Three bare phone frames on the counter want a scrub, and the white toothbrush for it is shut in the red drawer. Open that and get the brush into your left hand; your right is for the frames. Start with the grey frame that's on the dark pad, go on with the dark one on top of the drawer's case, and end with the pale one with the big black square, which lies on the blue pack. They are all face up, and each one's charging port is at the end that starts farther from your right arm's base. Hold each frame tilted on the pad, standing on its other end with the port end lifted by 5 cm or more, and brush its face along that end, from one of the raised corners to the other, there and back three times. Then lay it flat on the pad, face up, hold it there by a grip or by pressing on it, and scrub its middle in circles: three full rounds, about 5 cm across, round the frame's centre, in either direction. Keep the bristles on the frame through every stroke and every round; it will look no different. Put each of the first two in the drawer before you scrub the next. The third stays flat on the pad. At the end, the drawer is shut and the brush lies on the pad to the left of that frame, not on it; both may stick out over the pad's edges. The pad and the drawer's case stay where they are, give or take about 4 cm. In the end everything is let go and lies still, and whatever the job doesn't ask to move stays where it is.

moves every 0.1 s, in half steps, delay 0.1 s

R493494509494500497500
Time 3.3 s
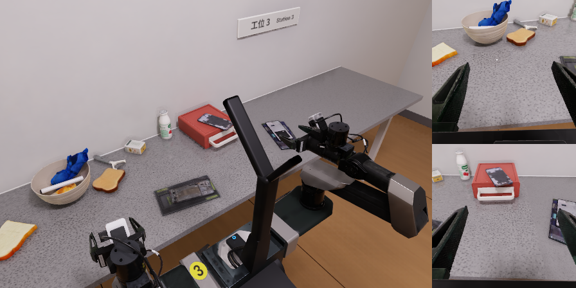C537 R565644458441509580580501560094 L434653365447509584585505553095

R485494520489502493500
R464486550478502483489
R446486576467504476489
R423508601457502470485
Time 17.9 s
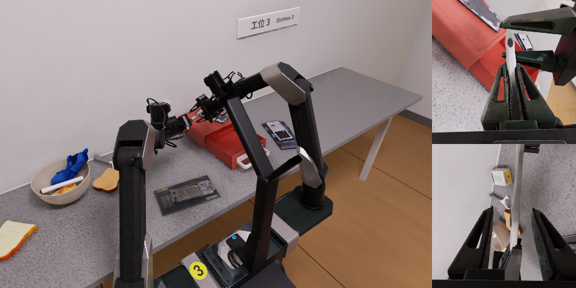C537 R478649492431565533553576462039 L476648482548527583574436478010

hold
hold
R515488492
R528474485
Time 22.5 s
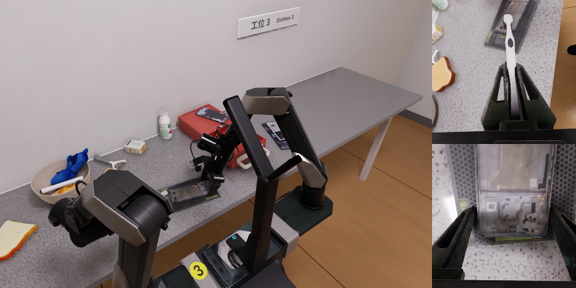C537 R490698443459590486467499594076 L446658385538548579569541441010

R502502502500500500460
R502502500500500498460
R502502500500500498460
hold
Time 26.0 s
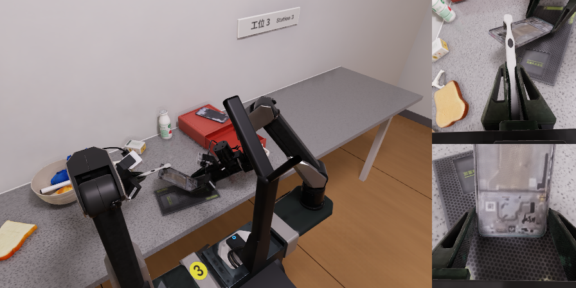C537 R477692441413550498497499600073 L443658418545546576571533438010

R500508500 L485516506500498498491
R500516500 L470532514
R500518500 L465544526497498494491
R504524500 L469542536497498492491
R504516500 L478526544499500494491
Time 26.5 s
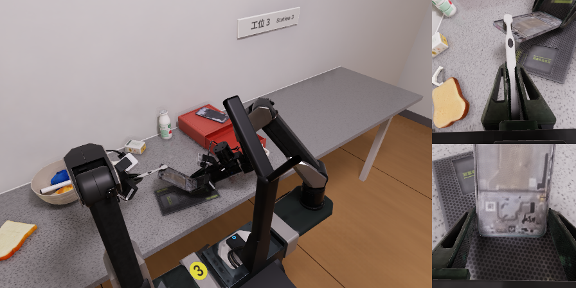C537 R477693441413549498497498600073 L439664422546546577572531438010

R502510500 L486516545501500494491
R500506500 L491508511
L498508471500500498491
L501506432
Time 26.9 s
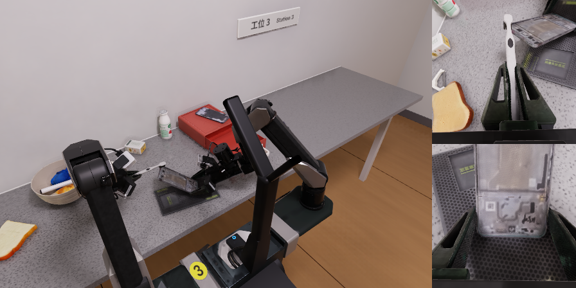C537 R477694442413550499498499600074 L436666427547543577573530438010

L500506407497498496491
L498506419497496496491
L496504439
L494506485500498496491
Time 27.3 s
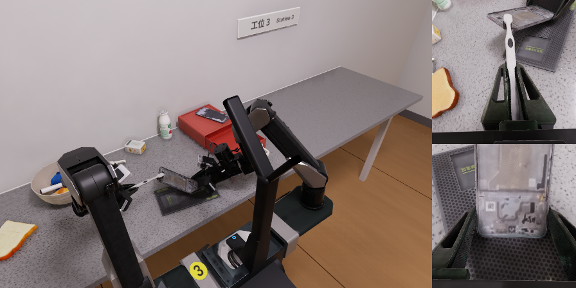C537 R477694441413550498497499600074 L436667413548543576573528438010

L493506523
L494506564
L495504584
L496504576500502500491
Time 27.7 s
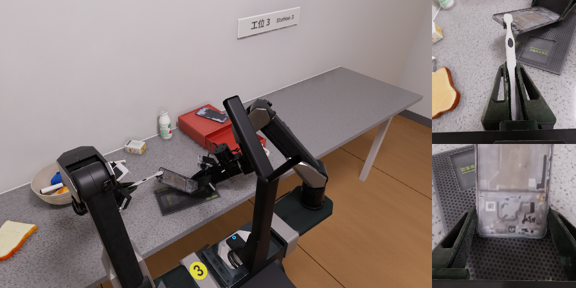C537 R477695441413550498498499600074 L435668421548542577575526440010

R500504498 L499506556
L501504510500502498491
L502502472
L501504432
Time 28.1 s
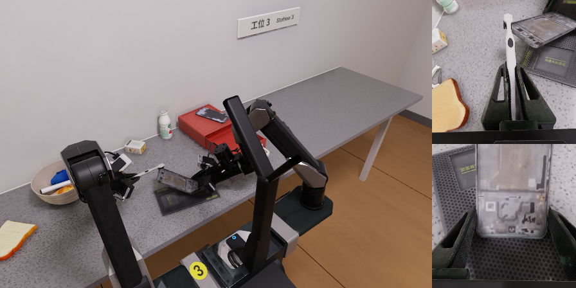C537 R477695441413549498498499600074 L435669427549542577575526439010

L499502409500498496491
L498502419499496496491
L498502439
L496502487500498496491
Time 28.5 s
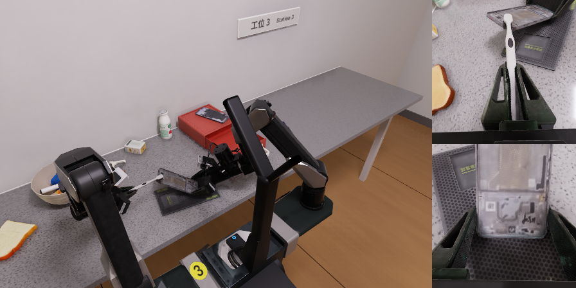C537 R477695441413549498497499600074 L435670411549541577575525438010

L493504523
L494506562
R500502500 L497506584
L498504576500502500491
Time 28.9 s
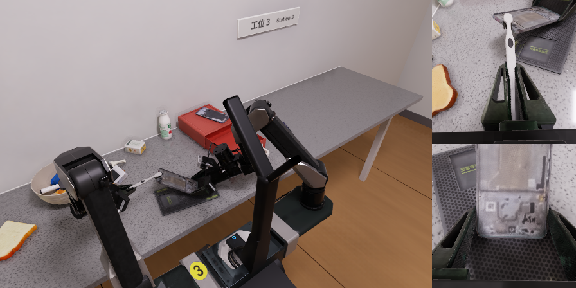C537 R477695441413549498498499600074 L433670419549540578576523440010

L499504558
L501502510500502498491
L502502472
R502502500 L503504432
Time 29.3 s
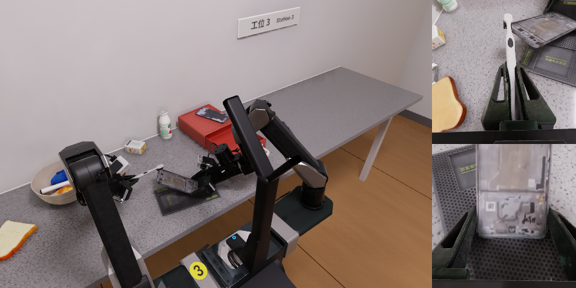C537 R477695441413549499498499600073 L433671427550539577576523439010

L499502409500498498491
L498502419
L498502439499496496491
R500502500 L496504487
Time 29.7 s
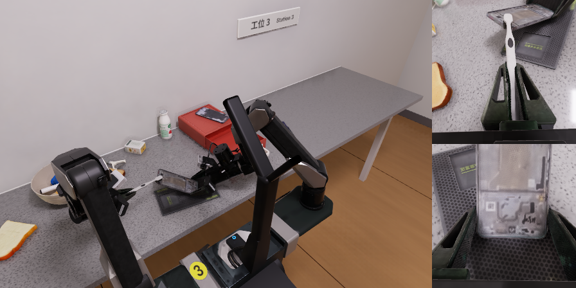C537 R477695441413549498497499600073 L434672412551539577575522438010

L495504526499498496491
L494504564
L497506584500502498491
L499506574
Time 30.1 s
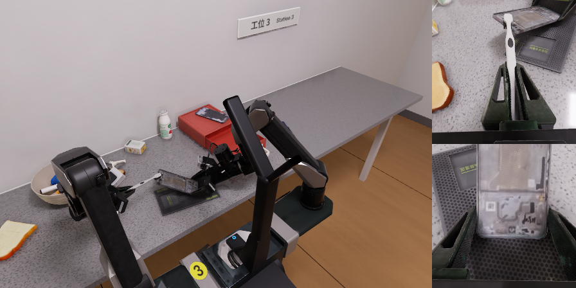C537 R477695441413549499498499600074 L432672419551538577577519440010

L499504556
L501502510500502498491
L502502472
R500492500499500492490 L506496467
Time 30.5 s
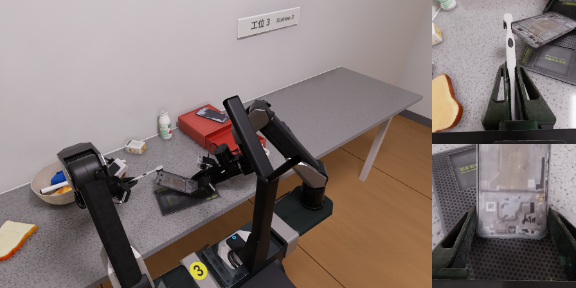C537 R477695441413549499498499600073 L432673427552537577576520438010

R500480500500500484490 L509484479
R522476499502500472490 L526476487500500498491
R540470499502500468490 L542472485499502496491
R561470498502500466490 L568484488493506493491
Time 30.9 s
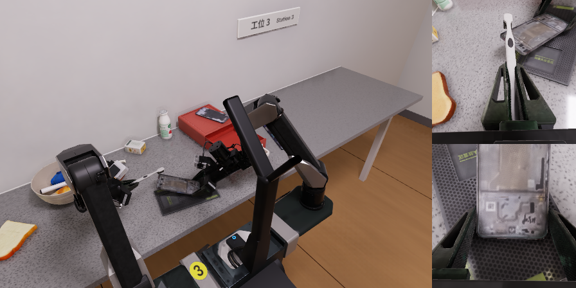C537 R482696441426567498497500600074 L437670422553537576577516438010

R567470498504502468490 L586496493489508491491
R546476500503502472490 L598504492487512488491
R524482499503500476490 L600504490485512488491
R504494500503500478490 L592510491487512488491
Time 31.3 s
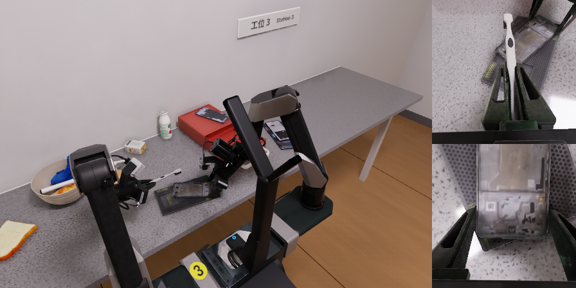C537 R493696440444583499497499600074 L451670422559540571575505435010

R500506502501500476490 L586514493489512489491
R498510502502500484509 L557532495489510491491
R498514500501502492500 L533546496489508493491
R498506500 L512550500489504495491
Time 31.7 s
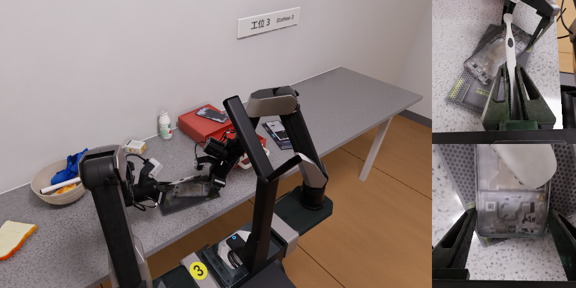C537 R493697441455589499497499600074 L465673421566540564571496430010

L504546500491504495491
R498500500500500502490 L502538500495504495491
L500530500497502496491
L500516498
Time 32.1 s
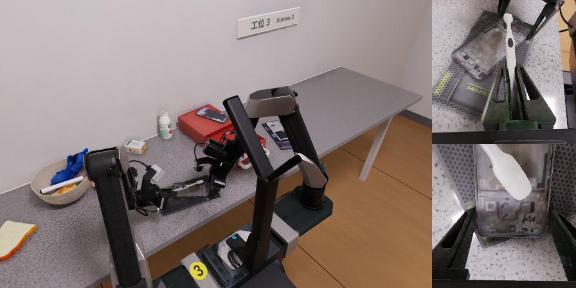C537 R493698441455590500497499600074 L466682422569541560569489428010

L498506498
hold
hold
hold
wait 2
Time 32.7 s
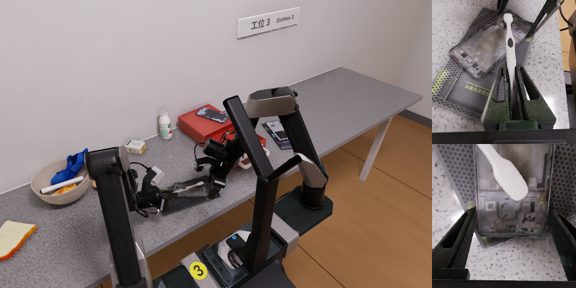C537 R493698441455589500497499600074 L466683422569541560569489428010

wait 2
L500510500
L500518500
L500526500
L498528500
